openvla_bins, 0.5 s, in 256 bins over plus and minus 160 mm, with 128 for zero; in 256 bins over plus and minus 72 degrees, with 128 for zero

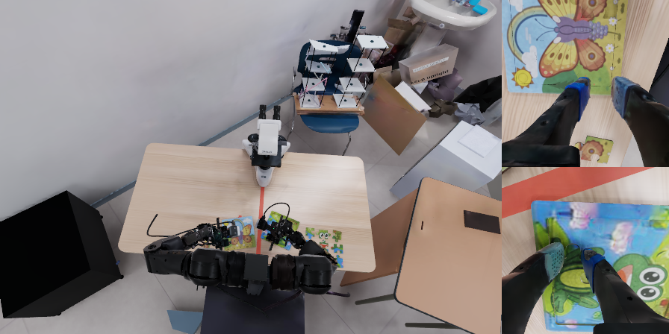R 95 323 1302, -21 37 90, 37 -83 42, 19. L -99 326 1232, 41 36 84, 16 87 -46, 19. Camera 1319, 1 -46 -89

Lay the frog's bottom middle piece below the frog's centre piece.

129 128 128 128 128 128 10 128 128 128 128 128 128 55
